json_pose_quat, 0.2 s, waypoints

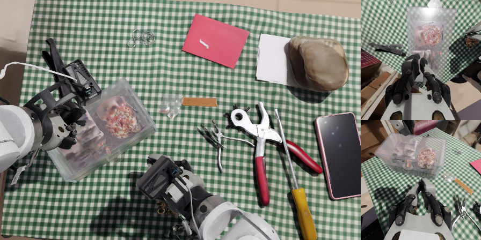R 279 47 76, 57 70 -43, 78 -63 0, 0. L 339 186 120, 27 -32 -91, -76 -65 0, 0. Camera 215 -13 941, 17 1 -99, 7 -100 0
{"right": {"position": [0.279, 0.047, 0.076], "rotation": [0.231, -0.763, -0.362, -0.483], "gripper": 0.000}, "left": {"position": [0.339, 0.186, 0.120], "rotation": [0.090, 0.886, -0.411, 0.196], "gripper": 0.000}}

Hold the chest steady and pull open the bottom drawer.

{"right": {"position": [0.265, 0.064, 0.065], "rotation": [0.244, -0.753, -0.376, -0.482]}, "left": {"rotation": [0.090, 0.886, -0.410, 0.199]}}
